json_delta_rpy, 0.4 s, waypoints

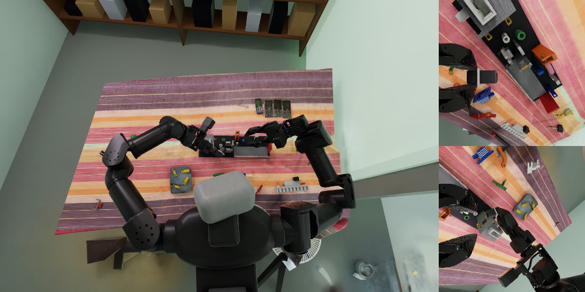R 390 -139 322, 2 76 -65, 73 44 53, 38. L 366 1 170, -14 -55 -83, -60 -62 51, 23. Camera 66 0 1286, 30 0 -96, -5 -100 -2

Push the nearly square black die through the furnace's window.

{"right": {"position": {"x": 5.9, "y": 16.1, "z": 14.5}, "rotation": {"roll": 0.3, "pitch": -2.6, "yaw": 3.1}, "grip": 0.40}, "left": {"position": {"x": 6.0, "y": 0.2, "z": 11.9}, "rotation": {"roll": -1.3, "pitch": 2.2, "yaw": -2.1}, "grip": 0.00}}
